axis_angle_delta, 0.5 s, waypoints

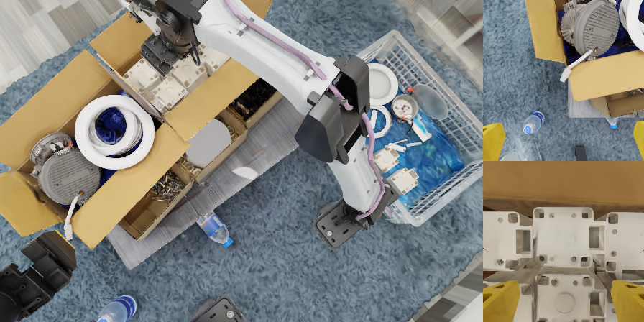R 503 -98 416, 39 7 -92, 19 -98 0, 68. L 276 275 560, 47 1 -88, -1 -100 -2, 94. Camera 148 -3 996, 15 -11 -98, -61 -79 0

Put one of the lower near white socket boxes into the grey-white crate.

right position: 0.1 0.2 -3.8; rotation: -0.23 0.87 -0.43 2.6; gripper: 6.9
left position: 0.0 0.0 0.0
